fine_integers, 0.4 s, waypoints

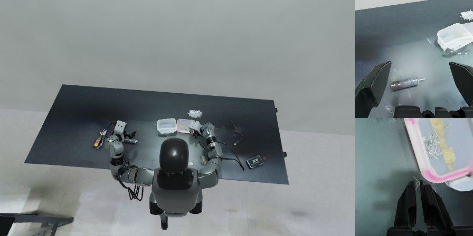R 354 -112 27, 16 44 -89, 93 -37 -1, 6. L 290 285 190, 75 -30 -60, -34 -94 4, 82. Camera -183 3 1197, 49 0 -87, 3 -100 2
35418,-11198,2700,-23215,-15748,-5608,618,28973,28517,19023,26134,-4388,13004,8173

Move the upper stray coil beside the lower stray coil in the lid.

38341,-9924,4437,-25061,-11695,-8235,196,28976,28530,19037,26140,-4387,13012,8180
